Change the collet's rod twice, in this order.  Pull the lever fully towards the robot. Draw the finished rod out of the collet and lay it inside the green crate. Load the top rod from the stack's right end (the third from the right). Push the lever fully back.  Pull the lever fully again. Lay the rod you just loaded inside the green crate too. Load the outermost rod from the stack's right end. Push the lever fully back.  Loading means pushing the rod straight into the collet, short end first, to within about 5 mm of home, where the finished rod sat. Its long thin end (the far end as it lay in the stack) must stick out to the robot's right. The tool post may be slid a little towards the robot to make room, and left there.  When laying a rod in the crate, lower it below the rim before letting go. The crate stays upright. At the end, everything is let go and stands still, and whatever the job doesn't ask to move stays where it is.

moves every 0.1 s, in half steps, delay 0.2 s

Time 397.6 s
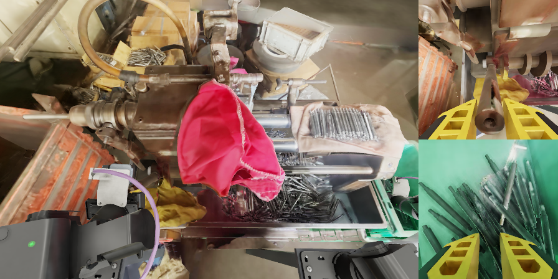C562 R687718297520585548598487483020 L452615279498575566600506496026

R533332510
R519342506
R500356500499504506500
R488368497497504512500
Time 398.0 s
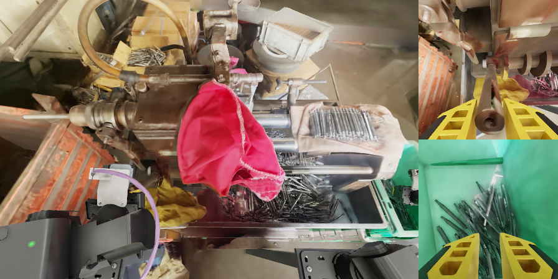C562 R694694300526582551596480482020 L452615279498575566600506496026

R483370494496504514500
R484366496497504512500
R483404494497504512500
R481446492497504512500
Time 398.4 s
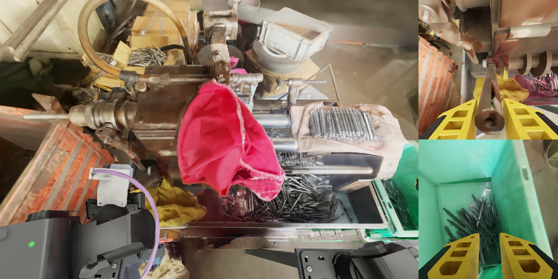C562 R696673300527582551596480482020 L452615279498575566600506496026

R475486489496504514500
R471502487494504515500
R475500489494504513500
R479498492497504512500
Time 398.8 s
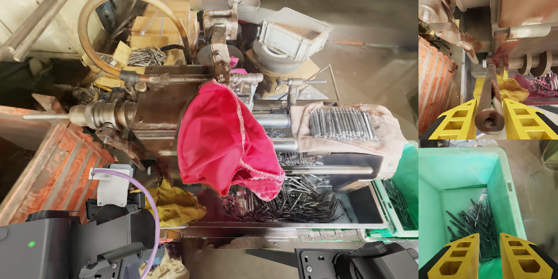C562 R696667300527582551596480481020 L452615279498575566600506496026

R481496492497504510500
R483496492497504510500
R483496492497502510500
R483496492497502510500
R483494492497502510500
R485494492497502508500
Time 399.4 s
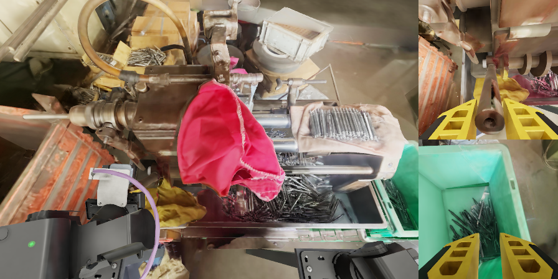C562 R695667300526582550596481481020 L452615279498575566600506496026

R485494492497502508500
R487494492497502508500
R487494492497502508500
R487494492497502508500
R487494492497502508500
R487494492497502508500
R489492495497502506500
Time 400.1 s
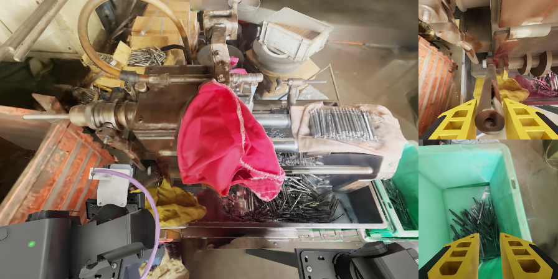C562 R695667300525583550597482481020 L452615279498575566600506496026

R492490497
R496488498
R500486498
R502486500
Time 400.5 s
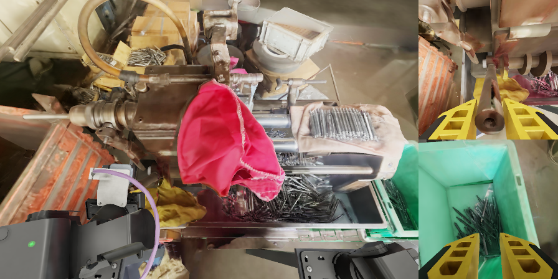C562 R693668299523584549597485482020 L452615279498575566600506496026

R504484500
R504484500
R468458476493504505540
R435430452489506513540
R403410431482506516540
